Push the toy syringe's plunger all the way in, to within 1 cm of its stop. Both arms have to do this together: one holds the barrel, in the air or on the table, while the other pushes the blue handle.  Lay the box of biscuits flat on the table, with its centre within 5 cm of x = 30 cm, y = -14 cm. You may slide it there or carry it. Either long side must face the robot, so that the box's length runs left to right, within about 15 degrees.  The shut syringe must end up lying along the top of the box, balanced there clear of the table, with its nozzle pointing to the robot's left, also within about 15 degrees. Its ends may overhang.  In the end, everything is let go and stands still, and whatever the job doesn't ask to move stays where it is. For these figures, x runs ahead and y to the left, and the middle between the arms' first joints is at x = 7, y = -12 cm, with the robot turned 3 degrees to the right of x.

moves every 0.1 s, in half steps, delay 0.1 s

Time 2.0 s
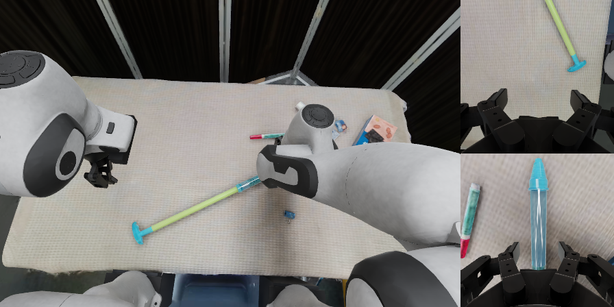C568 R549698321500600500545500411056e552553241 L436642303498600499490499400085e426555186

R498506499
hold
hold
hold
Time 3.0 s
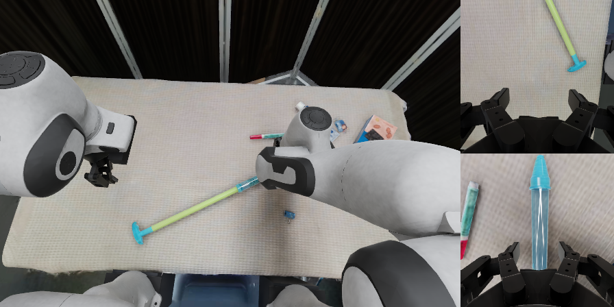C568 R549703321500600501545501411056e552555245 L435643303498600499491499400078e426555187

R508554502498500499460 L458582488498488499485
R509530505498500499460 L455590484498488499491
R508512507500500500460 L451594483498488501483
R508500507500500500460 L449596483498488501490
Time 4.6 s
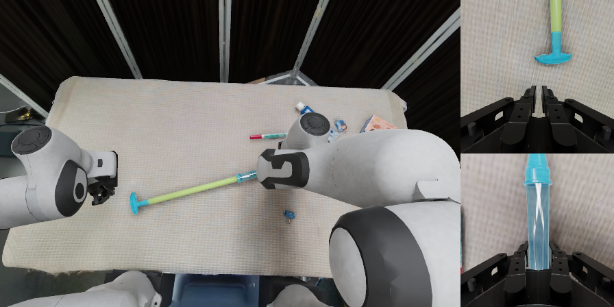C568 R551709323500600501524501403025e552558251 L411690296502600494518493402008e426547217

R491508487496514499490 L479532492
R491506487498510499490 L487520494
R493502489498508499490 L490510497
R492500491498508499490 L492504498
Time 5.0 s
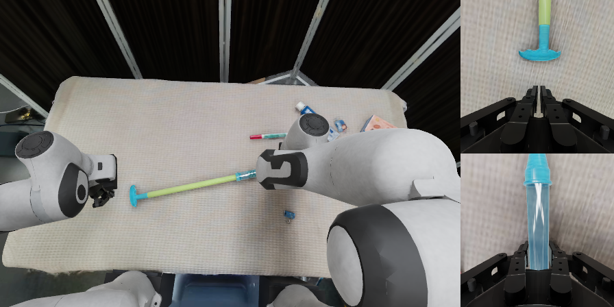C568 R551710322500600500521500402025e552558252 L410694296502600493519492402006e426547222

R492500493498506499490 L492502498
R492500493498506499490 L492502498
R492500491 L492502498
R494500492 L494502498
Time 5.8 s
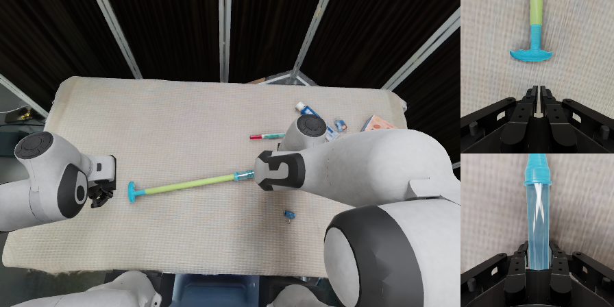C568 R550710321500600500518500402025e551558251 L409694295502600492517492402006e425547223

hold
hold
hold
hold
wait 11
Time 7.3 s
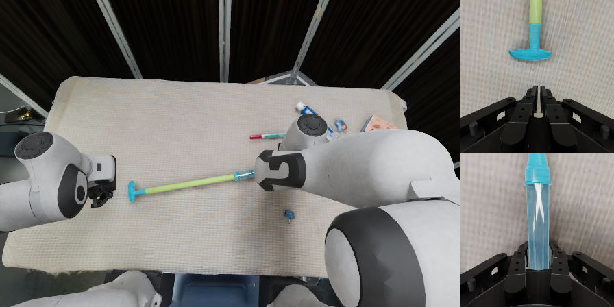C568 R550710321500600500518500402025e551558251 L409694295502600492517492402006e425547224

hold
L504518501
L507536504
L510554503
L515568500500500500494
L523566500498500499514
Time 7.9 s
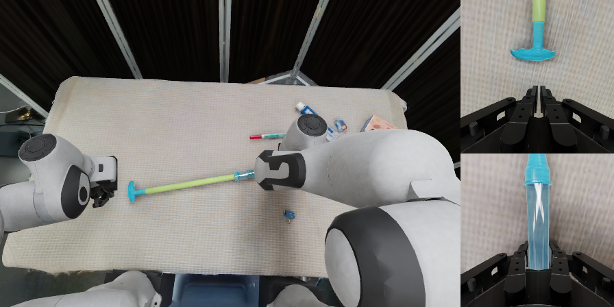C568 R550710321500600500518500402025e551558251 L408699297501600494517494402004e425548229

L529558502
L537542503
L543528509499498498494
L568516516501496498486
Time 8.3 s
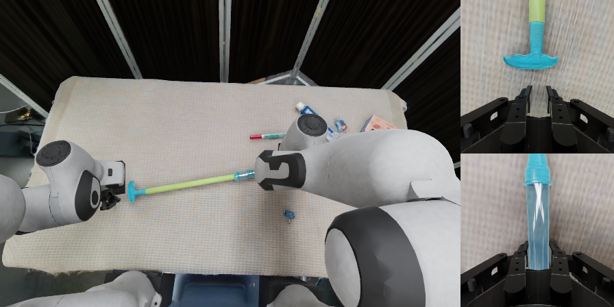C568 R550710321500600500518500402025e551558251 L412706296501600493516493401015e425549239

L592508521502496499487
L622504524504496499500
L643502526508496500500
L655502527510494501500
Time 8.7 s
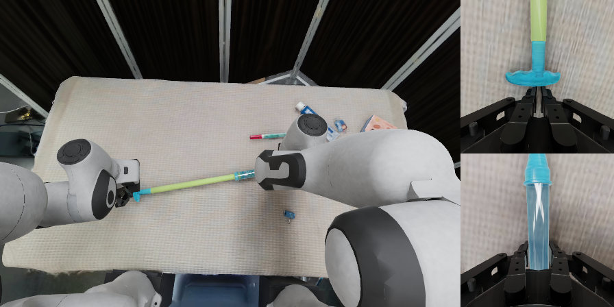C568 R550710321500600500518500402025e551558251 L428707300500600496515496401006e429549241

L659502526512494501500
R497502497 L658504524508494500500
R497502497 L655504525504496499500
R497502497 L650504528
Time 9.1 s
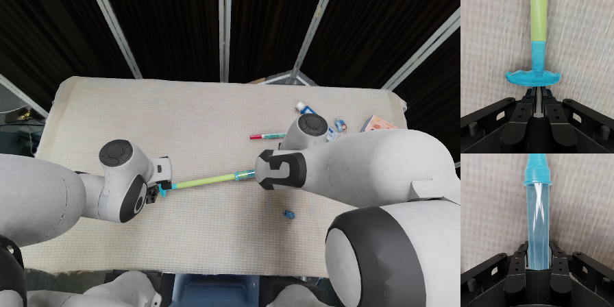C568 R550710321500600500518500402025e551558251 L450706303500600501515501401006e434550244

L646504529
L634506527
L622506524498494501500
L603506520496494501500
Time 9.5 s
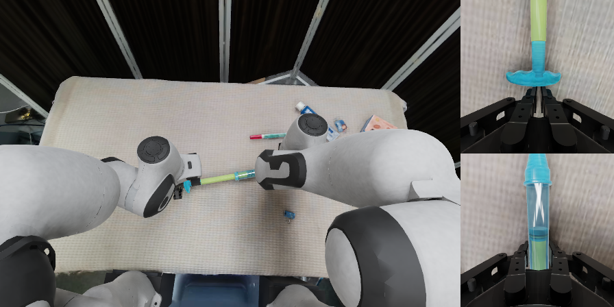C568 R550710321500600500518500402025e551558251 L468706307501600502515502401006e439552247

L589506518496494501500
L569506514
L555506510
L538504505
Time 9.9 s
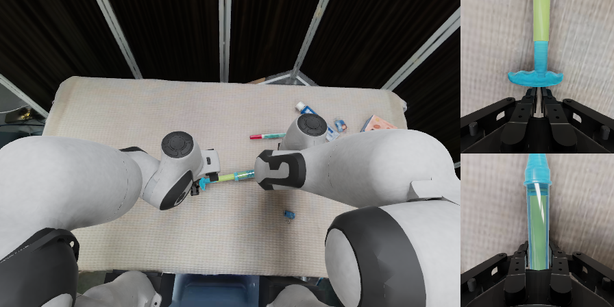C568 R550710321500600500518500402025e551558251 L476707309501600501516501401006e442553250

L527504502
L519502499
L519500499
L519500499
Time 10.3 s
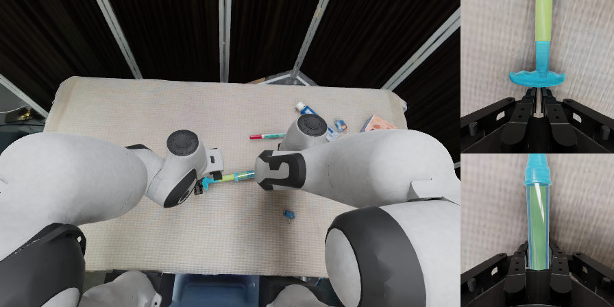C568 R550710321500600499518499402025e551558251 L477707309501600501516500401006e443554251

L519500499
L519500499
L516500501
L516498501
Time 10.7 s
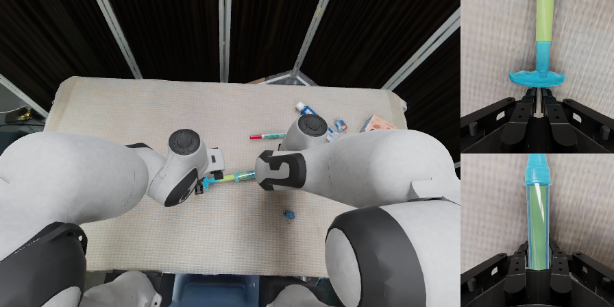C568 R550710321500600499518499402025e551558251 L478707309500600500518500402006e443554251

R497498503 L515498500
R497498503 L515498500
R497498503502500501531 L501492498
R497498503502500501531 L484484497
R497468503502500501531 L484456497
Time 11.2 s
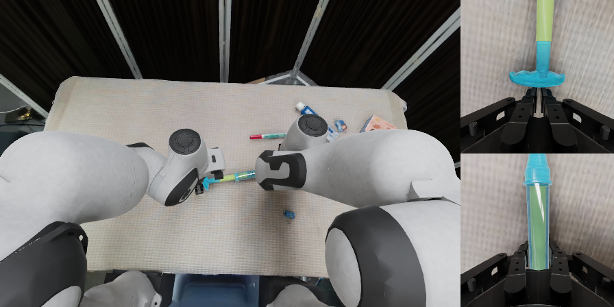C568 R550710321500600499519499402037e551557250 L478707309500600500518500402006e442553250

R501438502502500501524 L481432494
R513410504502500501515 L490418493
R522388504500500500507 L496414493
R537392509500496500500 L519430493500502500508
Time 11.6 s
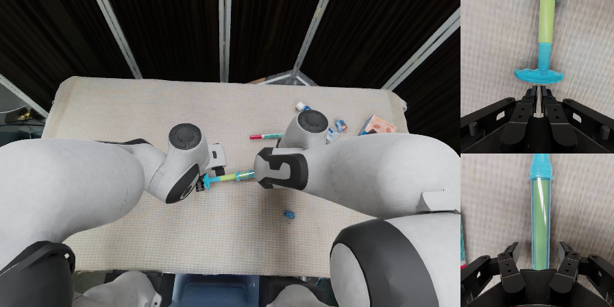C568 R549702322499600500519500402056e552555245 L479699311500600501519500402006e441552246

R554406514500494500500 L535448494498502499508
R578432525500488500500 L570472498498502499515
R599454533498484499500 L599488502496498499509
R624476547496478499500 L625500508496498501517
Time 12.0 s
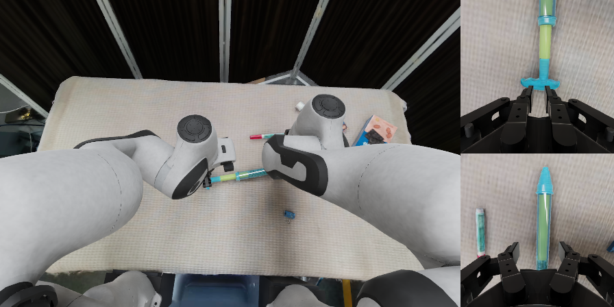C568 R555690324499600501524501403056e554551237 L489692312501600502517502401024e442551242

R639490558496474501500 L638510514496498501511
R651500568496472501500 L642518521495498503519
R655510575495470503500 L643522526495498503511
R652514578493470504500 L631524528495498503518
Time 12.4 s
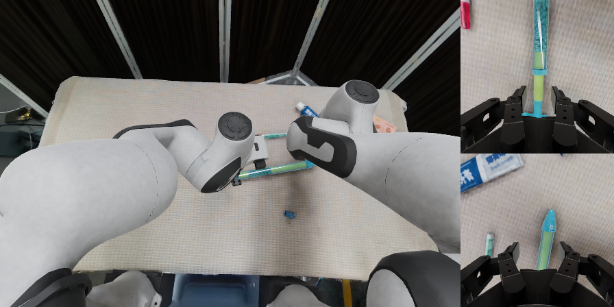C568 R577687332499600500538500408056e558554242 L515692314502600503517502401044e449555249

R649516582493470504500 L619524529495498503510
R648516584494470505500 L591534525494498505512
R650514584496470505500 L568542522494498505505
R651514582496470507500 L540560518496498505505
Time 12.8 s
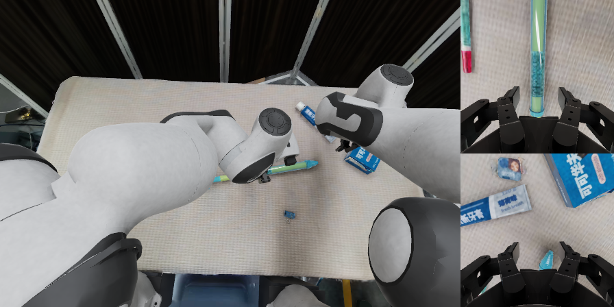C568 R595688341499600498550499413056e563558251 L530694316502600502517501401056e456560257

R653514583496470507500 L520574516
R655514583496470507500 L502578513
R654514585496470507500 L496576513
R654514585496468507500 L492562512
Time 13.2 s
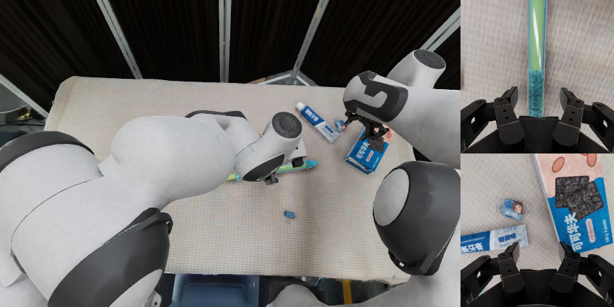C568 R615688350498600496562498422056e571566260 L534704316500600500517500402058e461566262

R652514587498468508500 L490548512
R646516583498470508500 L490528512
R639516579498472508500 L490514512
R623516570500476506500 L491506510
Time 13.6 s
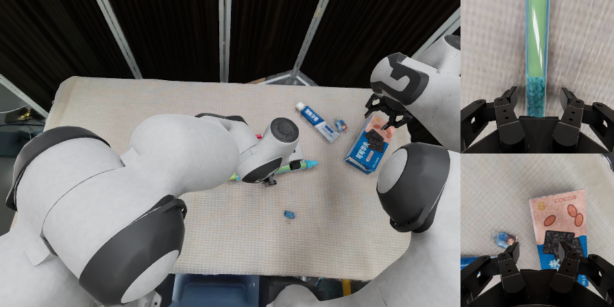C568 R635689359497600493573498432056e580578269 L534709317500600499518499402058e464569265

R608514563500478506500 L489502509
R587512553500484506500 L487504509
R571510542501486504500 L488504507
R551508532501490504500 L491502503
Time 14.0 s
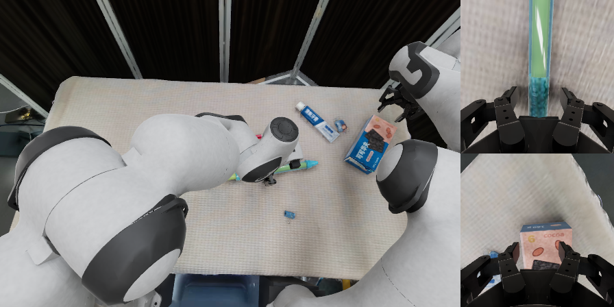C568 R646690366496600493579499438056e587589274 L533709318500600500518500402058e464569266

R536506521501494502500 L494502498
R526504512 L497502495
R521502506 L497502495
R520500502 L497502495
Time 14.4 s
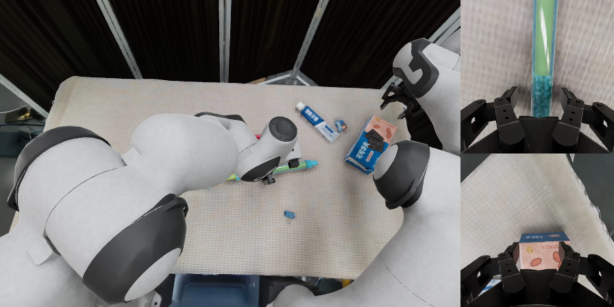C568 R648691369496600493580499440056e590594276 L533710318500600500518500402058e464569266

R521500500
R518500501
R514500502
R505502504
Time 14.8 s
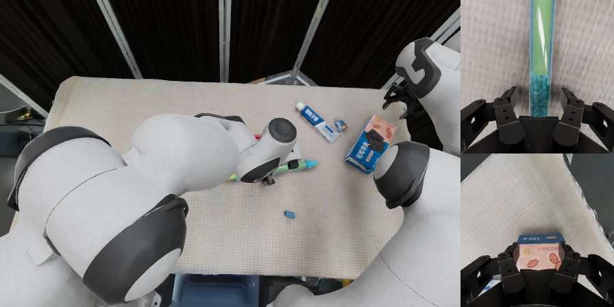C568 R651690368495600493580499440056e590595276 L533710318500600500518500402058e464569266

R499500504
R495500503
R496498501
hold
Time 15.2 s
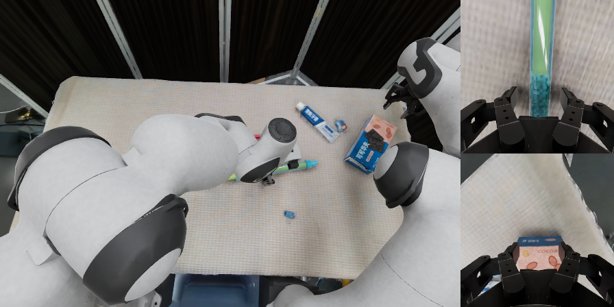C568 R651691369495600493580500441056e591597276 L533710318500600500518500402058e464569266

hold
hold
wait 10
R507522504 L500498500500504500460
R516546511498498499500 L501498498500506500460
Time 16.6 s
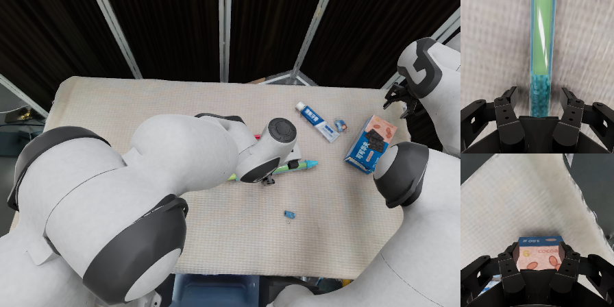C568 R651691369495600493580500441056e591598276 L533710318500600500518500402055e464569266

R522566519 L499498498500506500460
R528582525500496500500 L499498498498504499460
R527578523 L499500496498504499463
R522566517 L499500496498502499472
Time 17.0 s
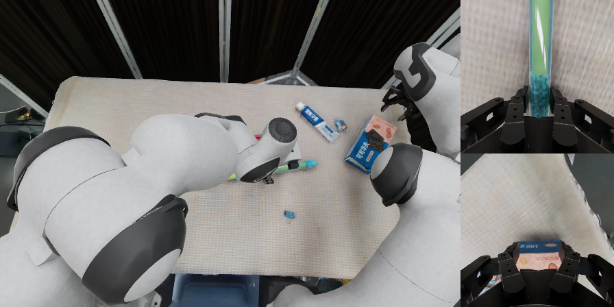C568 R653699369494599491581500441056e592602278 L533710318500600501516501401025e464569265

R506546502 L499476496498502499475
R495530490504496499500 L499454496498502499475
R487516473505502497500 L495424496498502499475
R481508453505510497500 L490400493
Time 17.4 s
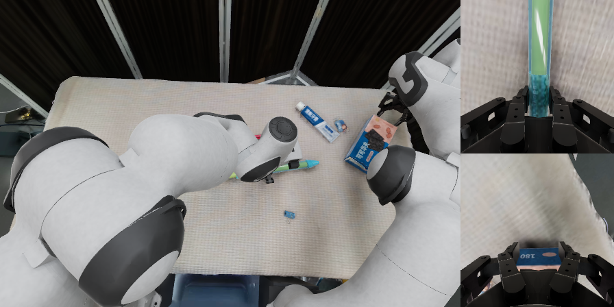C568 R653705368494599491581499441056e593604278 L533706318500600501514501401025e462567264

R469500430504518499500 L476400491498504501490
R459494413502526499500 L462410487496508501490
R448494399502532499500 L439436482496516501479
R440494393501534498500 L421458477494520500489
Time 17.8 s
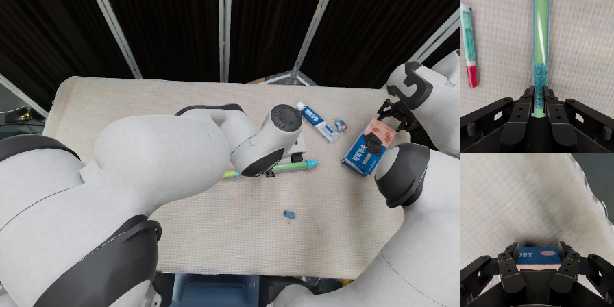C568 R650706359493599493575500434056e591594274 L530693319500600503510503401002e457561258

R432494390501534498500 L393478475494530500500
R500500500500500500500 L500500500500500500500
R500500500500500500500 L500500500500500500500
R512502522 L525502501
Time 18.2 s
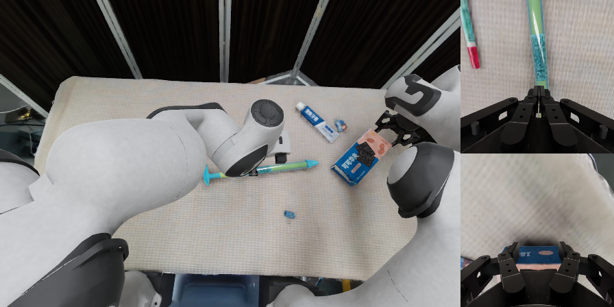C568 R646704350492599493569500427056e589585270 L521690319499600502502502400001e452557254

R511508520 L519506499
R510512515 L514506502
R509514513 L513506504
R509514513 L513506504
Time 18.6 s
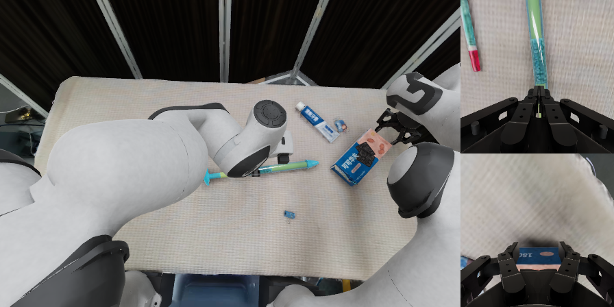C568 R646704350492599493569500427056e589585270 L522690318499600502502502400001e452557254

R507512512 L513506504
R507510511 L513506504
R506508508 L512508503
R503504505 L510508503
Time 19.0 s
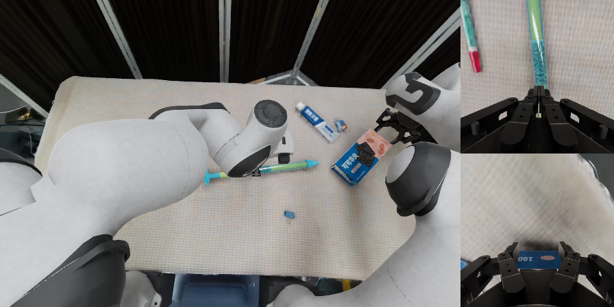C568 R647706352492599493570500428056e589586271 L523690318500600502502502400001e453558254

L506506502
L504504501
hold
hold
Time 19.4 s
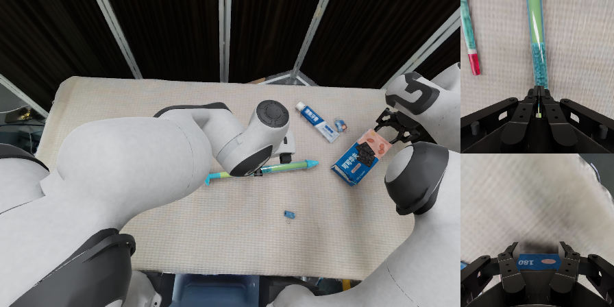C568 R647706352492599493570501428056e590587272 L524691319500600502503502400001e453558255

R499498498 L498496499
R499498498 L496496499
L515506498500496500540
L534516498498492499540
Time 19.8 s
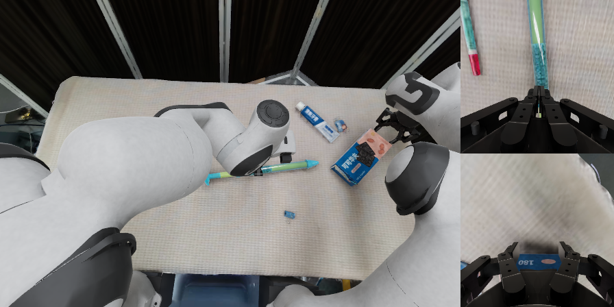C568 R647706352492599493570500429056e590587271 L524691319500600502503502400004e454559256

L549528498498488499540
L556538500496488499540
L549548502496488501537
L538554507498490501528
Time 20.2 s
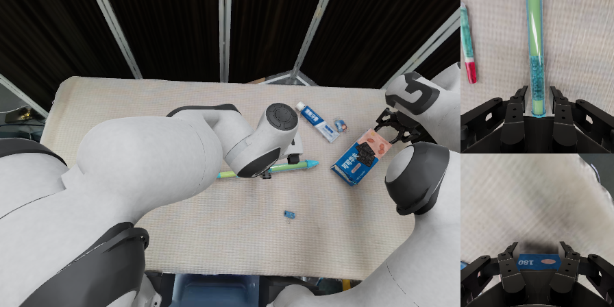C568 R647706352492599493570500429056e590587271 L531694317500600501509501400038e457561258

L522558511499494502520
L511554512500496500511
L505548512
L501540511
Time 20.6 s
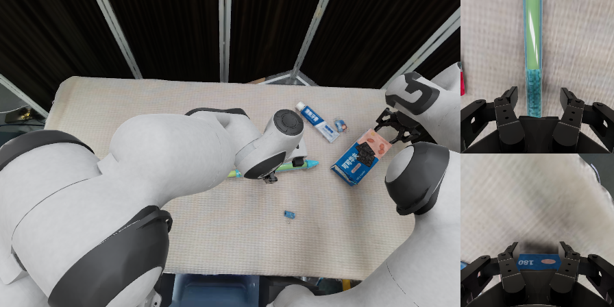C568 R647706352492599493570500429056e590587271 L534702317500600499512500401058e461566263

L501532511
L502526509
L502522509
L502516509
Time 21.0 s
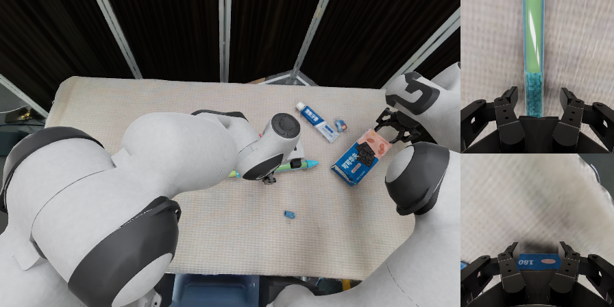C568 R647706352492599493570500429056e590587271 L534706317500600499512499401058e462568265

L500516508
L500518508
L500516508
L500514508
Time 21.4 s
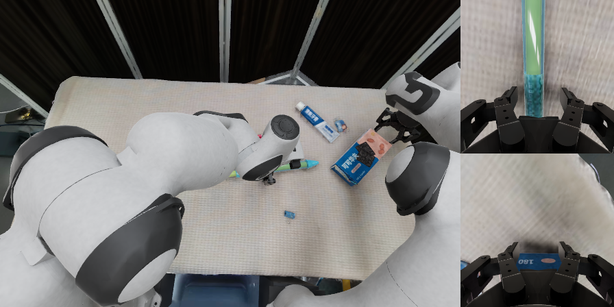C568 R647706352492599493570500429056e590587271 L534708318500600499512499401058e463569266

L500508508
L500506508502500499460
L500504508502500499460
L500502508502500501460
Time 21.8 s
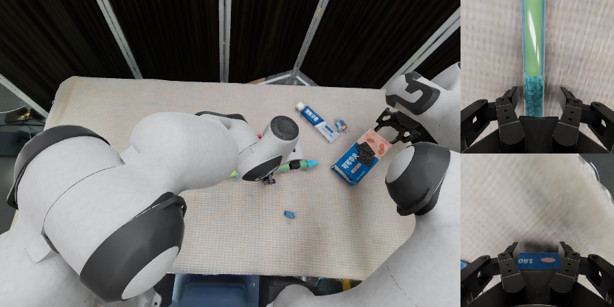C568 R647706352492599493570500428056e590587271 L534709318500600500512500401046e464569266

L498502506502500501460
L501502502500500500463
L502502501500500500472
L500502500500500500475
